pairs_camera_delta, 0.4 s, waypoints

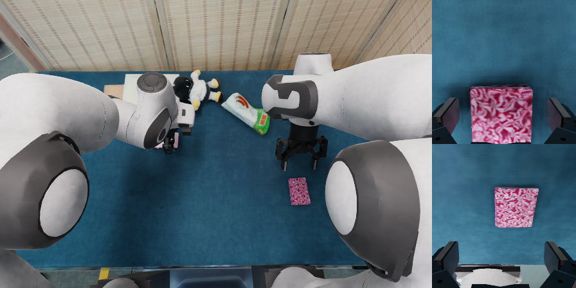R 248 69 809, 4 86 50, 100 -5 1, 78. L -149 -17 929, 0 39 92, -3 92 -39, 78. Camera 875, 0 -38 -92

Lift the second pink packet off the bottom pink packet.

R: grip=-1 | L: position x=+0 y=-1 z=-2 rotation rx=+0.0 ry=-0.1 rz=-0.2 grip=-33
